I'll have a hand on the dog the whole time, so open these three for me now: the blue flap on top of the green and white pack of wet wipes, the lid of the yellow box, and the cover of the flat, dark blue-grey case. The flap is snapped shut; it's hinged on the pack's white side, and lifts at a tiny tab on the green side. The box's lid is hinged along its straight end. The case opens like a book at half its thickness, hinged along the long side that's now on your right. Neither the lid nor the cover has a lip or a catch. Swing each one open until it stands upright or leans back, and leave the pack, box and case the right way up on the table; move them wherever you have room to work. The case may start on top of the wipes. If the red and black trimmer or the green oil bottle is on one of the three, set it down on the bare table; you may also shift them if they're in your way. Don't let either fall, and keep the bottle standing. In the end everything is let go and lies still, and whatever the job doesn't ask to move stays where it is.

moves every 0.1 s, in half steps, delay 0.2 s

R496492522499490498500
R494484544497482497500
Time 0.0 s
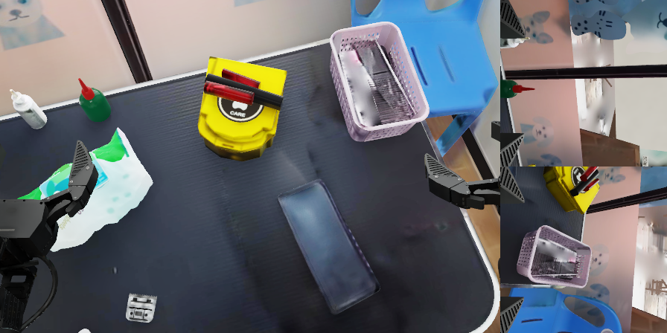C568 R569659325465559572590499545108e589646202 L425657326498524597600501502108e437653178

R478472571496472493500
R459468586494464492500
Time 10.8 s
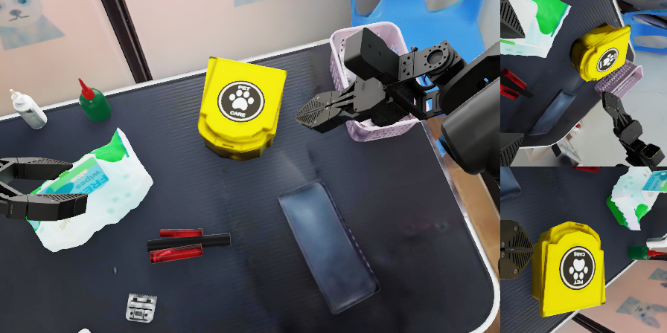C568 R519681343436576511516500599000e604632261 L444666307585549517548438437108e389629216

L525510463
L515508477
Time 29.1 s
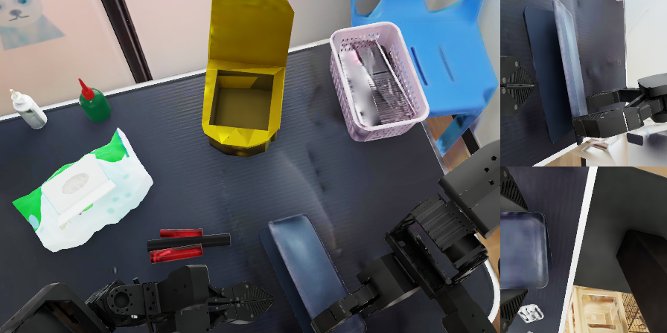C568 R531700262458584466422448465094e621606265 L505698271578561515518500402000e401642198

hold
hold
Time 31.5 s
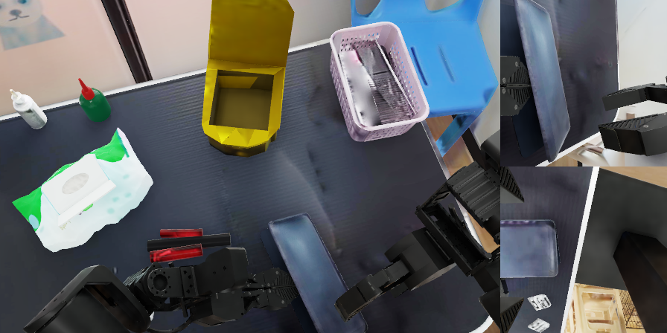C568 R539685268459585466422448465108e626597263 L517696277577562514518500402000e410648206

R522466519 L534468514
R515478515 L537472517
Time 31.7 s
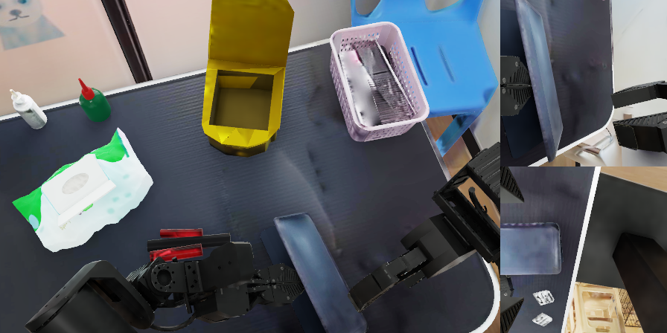C568 R542678270459585466422448464108e627594262 L519693278577562515519500402000e411649207

R508490509 L539478515
R505498505 L541484516
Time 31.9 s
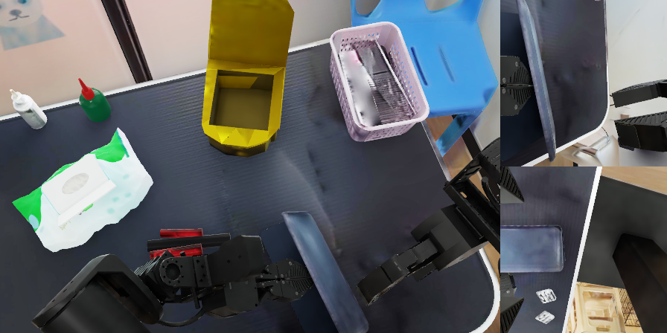C568 R543675272459585467422448464108e628592262 L522690279577562515519500402000e414650210

R503500503 L541490518
L538496519
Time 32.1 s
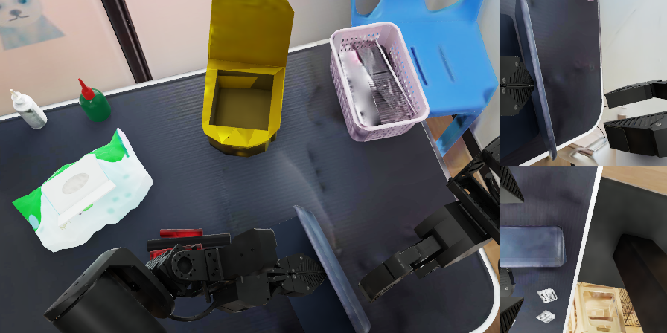C568 R544674272459585467422448464108e628592262 L526688281578561515518500402000e417651213

L534502518
L531506515
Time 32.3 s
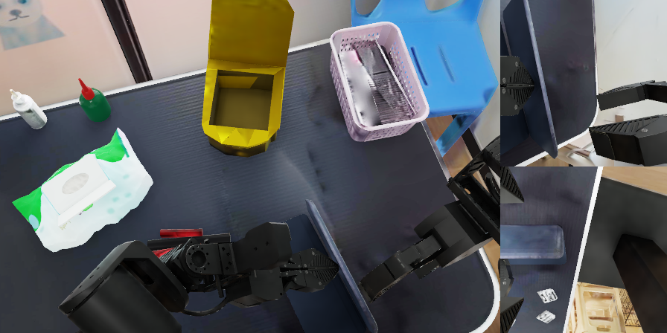C568 R544674272459585467422448464108e628592262 L530687282578561514518500402000e420652215

L522508510
L516506509
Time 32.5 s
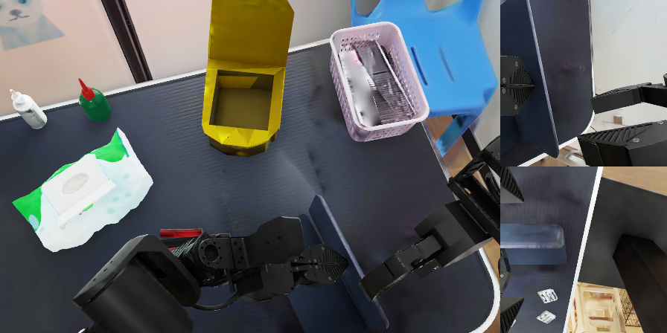C568 R544674272459585467422448464108e628592262 L534687284578561514518500402000e423653217

L509504507
L503502503
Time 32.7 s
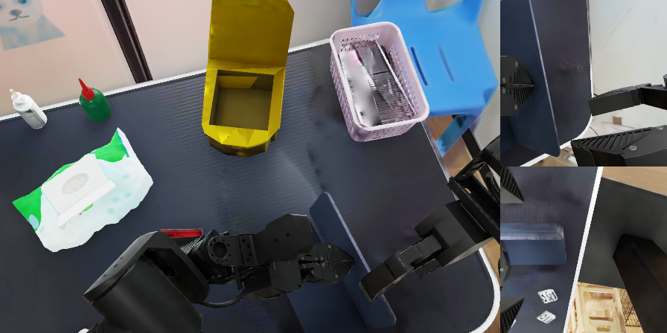C568 R544674273459585467422448464108e628592262 L536687285578561514518500402000e425653219

hold
hold
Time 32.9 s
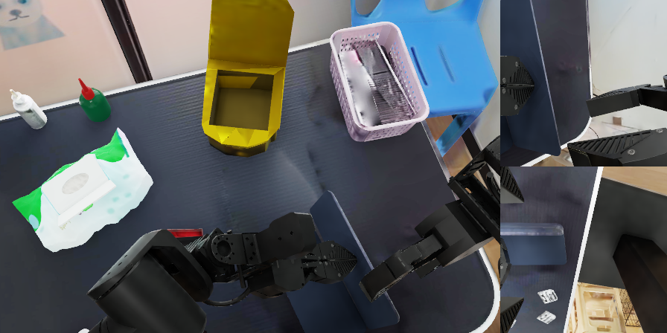C568 R544674273459585467422448465108e628592262 L537687285578561514518500402000e426653219

hold
hold
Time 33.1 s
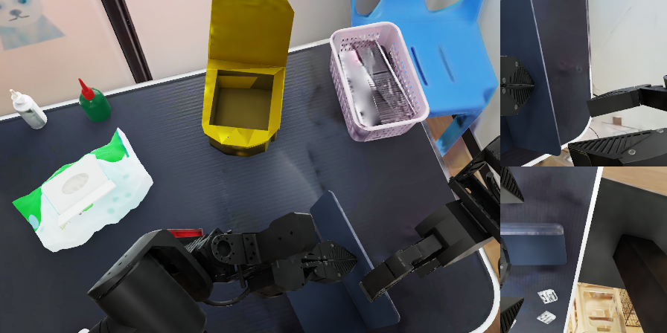C568 R544674273459585467422448465108e628592262 L537687285578561515518500402000e426653219

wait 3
L492496498500500500514
L487494496500500500513
L476488495500500500535
L471484492498500499528
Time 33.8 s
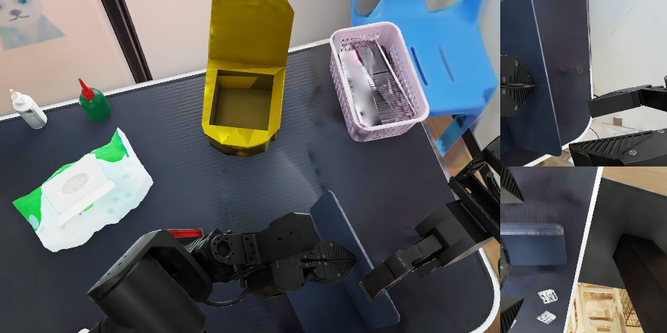C568 R544674273459585467422448465108e628592262 L536687285578561515518501402005e425653219

L467480491498500499540
L467480491500500500533
